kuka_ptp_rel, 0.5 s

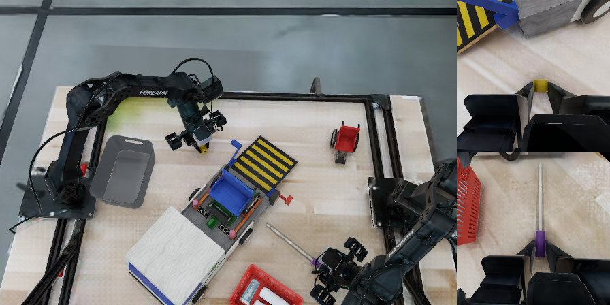R joints 58 105 48 -35 30 94, -169 -239 13, 30 39 -87, 79 -61 0, 17. L joints 37 124 84 -50 23 92, 168 99 23, -33 -21 -92, -54 84 0, 21. Camera -309 -5 1013, 42 2 -91, 3 -100 -1

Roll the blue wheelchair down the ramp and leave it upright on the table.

R: PTP_REL {A1 0.07, A2 -0.28, A3 -0.33, A4 0.21, A5 0.20, A6 0.05}
R: GRIP(34.8)
L: PTP_REL {A1 -0.22, A2 0.68, A3 -0.55, A4 0.93, A5 0.21, A6 -0.63}
L: GRIP(40.4)
